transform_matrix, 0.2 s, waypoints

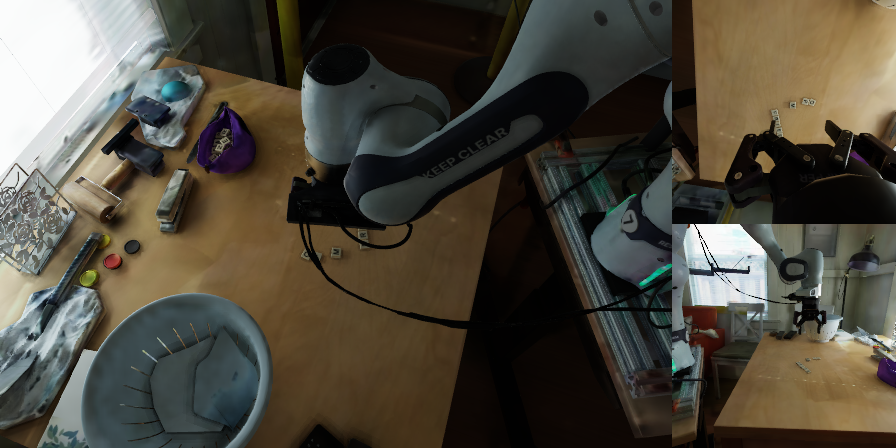R 549 -66 132, 1 0 -100, 98 -18 1, 88. Camera 586 342 821, -4 -50 -86, -100 10 0
matrix: 0.178 0.984 0.006 0.549 0.984 -0.178 -0.004 -0.066 -0.002 0.006 -1.000 0.132; gripper: 0.088

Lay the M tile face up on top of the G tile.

matrix: 0.178 0.984 0.005 0.548 0.984 -0.178 -0.001 -0.066 -0.001 0.006 -1.000 0.133
